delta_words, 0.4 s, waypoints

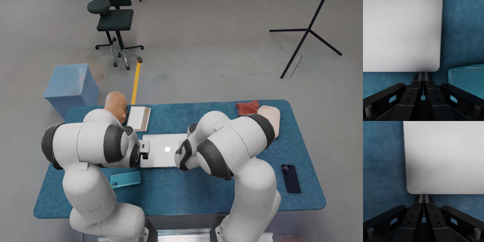R 54 1138 513, 2 100 0, -2 1 100, 1. L -272 1136 506, -2 100 0, 2 0 -100, 1. Camera 1164, -2 82 57, 100 2 0

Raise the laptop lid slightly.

R left 9 up 31 away 6 tipnear 10 close 1 L right 9 up 31 away 7 tipnear 10 close 1
